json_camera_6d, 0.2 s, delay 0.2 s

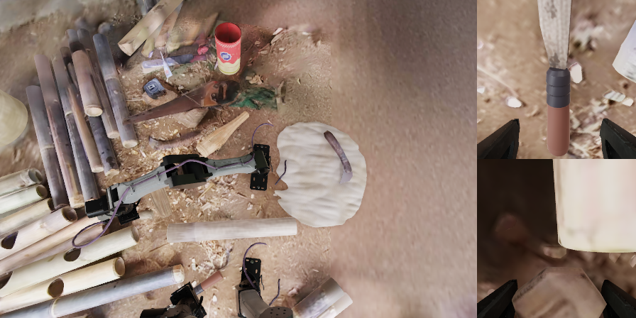R -450 210 903, -30 38 88, -41 -88 24, 60. L -156 471 750, 0 26 96, -54 -81 22, 57. Camera 940, 0 -26 -96
{"right": {"position": [-0.450, 0.210, 0.903], "rotation": [-0.863, 0.286, -0.416, -0.409, -0.880, 0.243], "gripper": 0.060}, "left": {"position": [-0.156, 0.471, 0.750], "rotation": [-0.844, 0.518, -0.141, -0.537, -0.814, 0.223], "gripper": 0.057}}

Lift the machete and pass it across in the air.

{"right": {"position": [-0.448, 0.208, 0.893], "rotation": [-0.864, 0.286, -0.414, -0.409, -0.879, 0.247], "gripper": 0.032}, "left": {"position": [-0.156, 0.470, 0.750], "rotation": [-0.843, 0.518, -0.142, -0.537, -0.813, 0.223], "gripper": 0.057}}
